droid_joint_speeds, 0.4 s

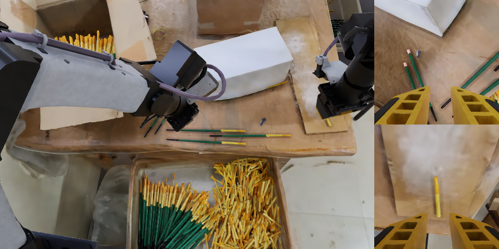R joints 8 134 87 -47 0 -12, 393 -253 39, -7 -1 -100, 35 -94 -2, 22. L joints -34 117 59 -10 -6 12, 351 96 69, 38 -12 -92, -67 -72 -18, 22. Camera 58 5 651, 39 12 -91, 14 -99 -7

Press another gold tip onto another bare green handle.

[0.00, -0.02, -0.04, 0.04, 0.00, 0.00, 0.76, 0.07, 0.11, -0.16, 0.38, -0.06, -0.33, 0.76]
